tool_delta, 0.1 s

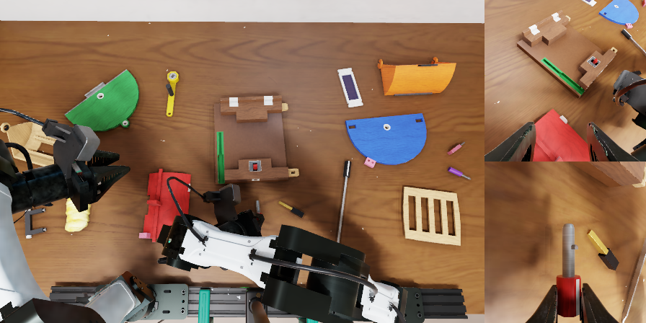R 34 744 110, 56 72 42, 72 -67 19, 14. L -223 553 181, 70 55 46, 65 -22 -72, 34. Camera 786, 0 95 32, 100 0 0

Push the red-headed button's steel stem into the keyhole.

R518496512487513511486 L500500500500500500499
